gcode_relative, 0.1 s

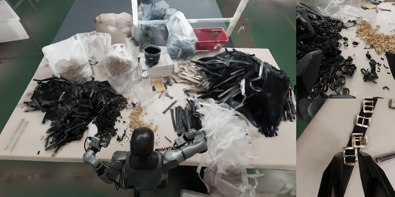R 144 -208 40, -36 55 -75, 85 53 -2, 17. L 158 281 149, 90 -34 -27, -35 -94 0, 82. Camera -153 -23 1159, 52 3 -85, 6 -100 1

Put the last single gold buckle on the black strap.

T1 G91 G1 X0.2 Y0.0 Z-5.5 A0.0 B0.0 C0.0 S11.0
